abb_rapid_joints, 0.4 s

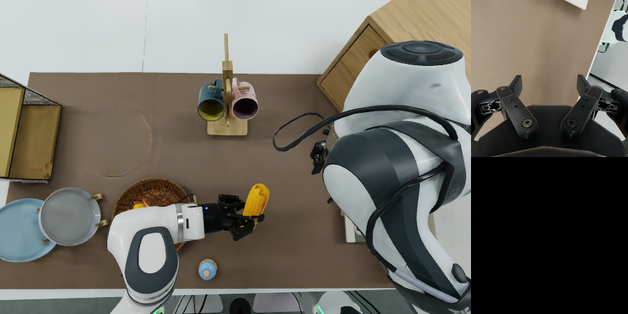R joints 18 16 -1 -82 4 72 94, 491 -211 264, -41 -8 -91, -88 -23 42, 78. L joints -40 -4 3 -136 -96 134 77, 424 -48 195, 8 -92 -39, -64 -34 69, 48. Camera 486 14 758, 16 -1 -99, -1 -100 1
T_ROB_R: MoveAbsJ [17.5,16.3,-1.1,-81.6,4.1,72.2,93.9], vmax, fine, tool0;
T_ROB_R: g_MoveTo 78.3;
T_ROB_L: MoveAbsJ [-39.5,-4.0,2.8,-135.6,-95.6,133.7,76.5], vmax, fine, tool0;
T_ROB_L: g_MoveTo 47.8;

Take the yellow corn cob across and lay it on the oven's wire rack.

T_ROB_R: MoveAbsJ [17.3,17.2,-1.5,-76.6,12.4,69.6,105.5], vmax, fine, tool0;
T_ROB_R: g_MoveTo 77.9;
T_ROB_L: MoveAbsJ [-40.8,4.9,1.0,-129.9,-110.3,129.6,98.5], vmax, fine, tool0;
T_ROB_L: g_MoveTo 7.3;
